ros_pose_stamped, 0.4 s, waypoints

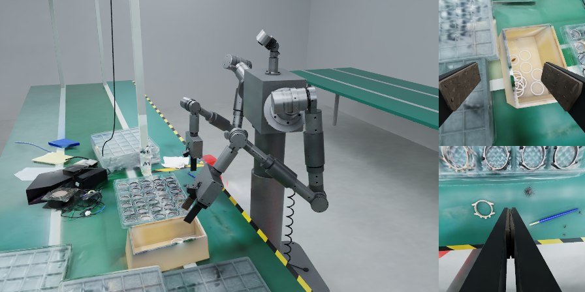R 356 -113 101, 4 -1 -100, 12 -99 1, 0. L 443 433 178, 57 -1 -82, -2 -100 0, 78. Base. Head -15 52. Camera 557 1594 837, -18 -92 -34, -98 19 0
right_pose: {position: {x: 0.3558, y: -0.1135, z: 0.1007}, orientation: {x: 0.998, y: 0.061, z: 0.020, w: 0.004}}
right_gripper: {position: 0.0000}
left_pose: {position: {x: 0.4430, y: 0.4325, z: 0.1782}, orientation: {x: 0.954, y: -0.007, z: 0.301, w: 0.002}}
left_gripper: {position: 0.0780}
base: {forward: 0.0000, left: 0.0000, turn_left: 0.000}
head: {pan: -0.260, tilt: 0.906}

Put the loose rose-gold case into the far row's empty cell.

right_pose: {position: {x: 0.3455, y: -0.0606, z: 0.0607}, orientation: {x: 0.998, y: 0.061, z: 0.020, w: 0.004}}
left_pose: {position: {x: 0.4430, y: 0.4327, z: 0.1782}, orientation: {x: 0.954, y: -0.007, z: 0.301, w: 0.002}}
base: {forward: -0.0002, left: -0.0004, turn_left: 0.000}
head: {pan: -0.260, tilt: 0.903}
